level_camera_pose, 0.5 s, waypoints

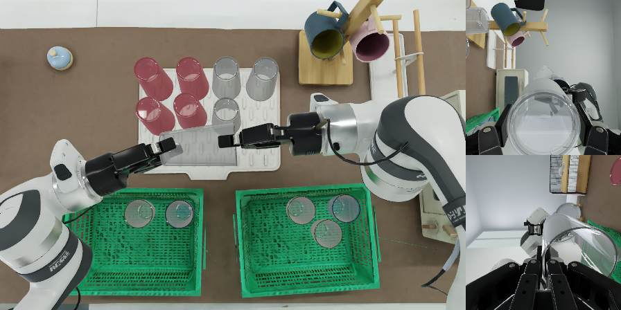R -5 539 82, -99 7 -9, 7 100 1, 5. L -100 579 79, 92 -3 38, -3 -100 -1, 69. Camera 879, 2 99 11, 100 -2 0
R499635271401507491507600501005 L475645270592497538497400499069

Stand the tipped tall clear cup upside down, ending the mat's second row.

R499635270401508491508600501031 L474645271592499539500400499029
